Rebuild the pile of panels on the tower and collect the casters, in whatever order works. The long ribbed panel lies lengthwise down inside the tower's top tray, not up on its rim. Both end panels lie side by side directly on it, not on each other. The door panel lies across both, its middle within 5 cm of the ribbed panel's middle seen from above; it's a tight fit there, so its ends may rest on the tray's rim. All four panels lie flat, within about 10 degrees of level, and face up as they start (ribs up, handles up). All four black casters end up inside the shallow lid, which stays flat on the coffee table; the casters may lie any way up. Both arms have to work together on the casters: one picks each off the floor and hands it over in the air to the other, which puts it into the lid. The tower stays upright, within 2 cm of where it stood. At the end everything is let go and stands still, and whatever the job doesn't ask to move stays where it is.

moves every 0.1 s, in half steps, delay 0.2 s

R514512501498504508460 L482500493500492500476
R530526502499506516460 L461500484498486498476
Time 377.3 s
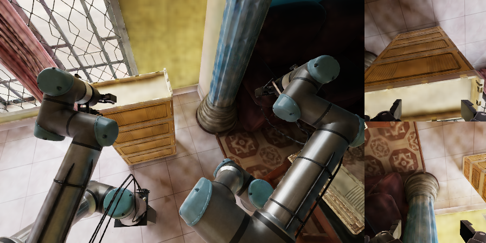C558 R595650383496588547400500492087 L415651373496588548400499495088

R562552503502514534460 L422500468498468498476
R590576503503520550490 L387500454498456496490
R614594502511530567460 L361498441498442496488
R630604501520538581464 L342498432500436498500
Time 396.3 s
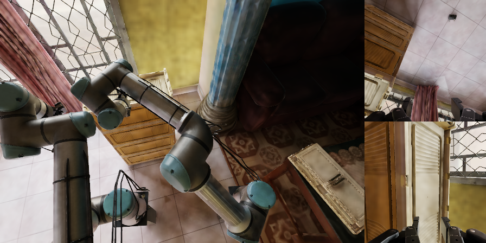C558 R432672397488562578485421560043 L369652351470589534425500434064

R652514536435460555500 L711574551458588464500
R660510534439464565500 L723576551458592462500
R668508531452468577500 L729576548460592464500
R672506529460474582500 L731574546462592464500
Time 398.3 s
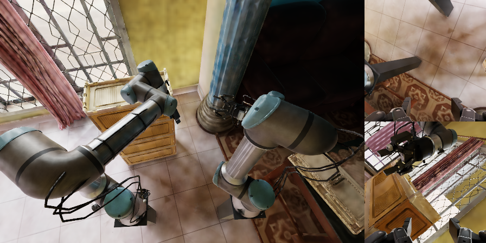C558 R543687401407493537527419553060 L496693376536589474450542576064

R728608418541496432500 L733570522539574470500
R728610414526498427500 L735570522544572470500
R728610412516502425500 L737570520548570469500
R726610408504506424500 L729568520550566469500
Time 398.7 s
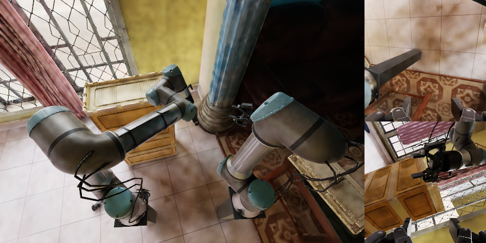C558 R569698393406507534505405532060 L524702379539588474481535592064

R725608406496510424500 L721564519553562471500
R725604404488514425500 L685554515547550476500
R727602400484518425500 L651544510539540480500
R727598396480522427500 L600530507527526487500
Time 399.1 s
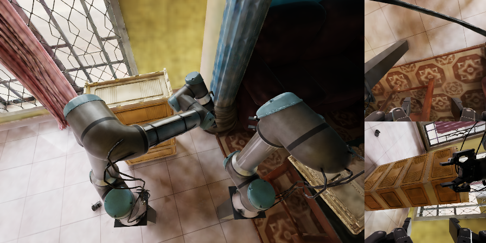C558 R596711382413534536475407527060 L551710382544588481511516598064

R727594392478526429500 L562518503518516491500
R727590388476532429500 L534510502510510495500
R726586384474534431500 L516504501504504498500
R726580380474538431500 L508502502
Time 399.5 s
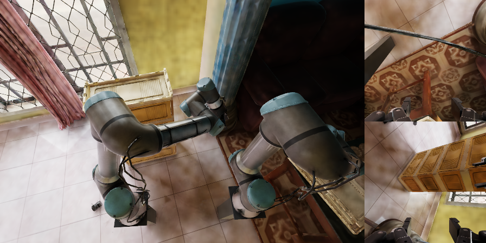C558 R624723370431561540451421537060 L565714383548587486525502597064

R724576376475540433500 L504500500
R724570372475544433500
R722566368475546435500
R719558363477548433500
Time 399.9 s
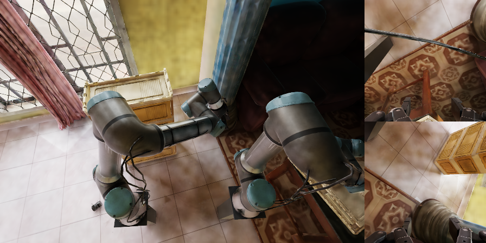C558 R651733357458581541437442552060 L567715383548587487526500597064

R717554359479550433500
R715544353480552431500
R712538347482552429500
R698526348484550431500
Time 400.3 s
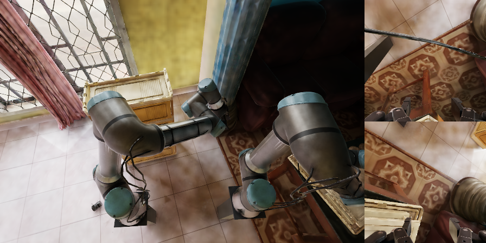C558 R678740341491592537436466569060 L567715383548587487526500596064

R687518350486546431500
R650510372489538442500
R617506394492530452500
R574502428494520468500
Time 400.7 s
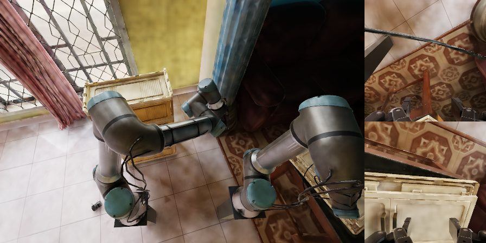C558 R703744323526592529446489583060 L567715383548587487526500597064

R544502456497514480500
R523502475499508490500
R509504488500504494500
R504504492
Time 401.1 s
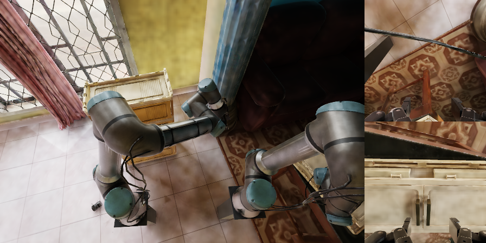C558 R714744314543587523453500588060 L567715383548587487526500597064

R500504496
R498504498
hold
hold
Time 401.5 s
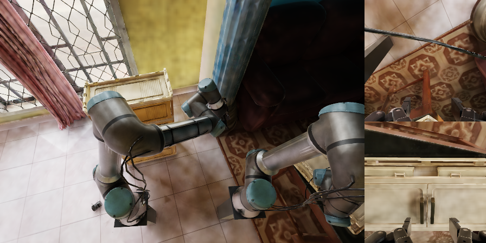C558 R715744312545586522454501589060 L567714383548587487526500597064

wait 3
R508514504
R516526505
R535554512
R549576518
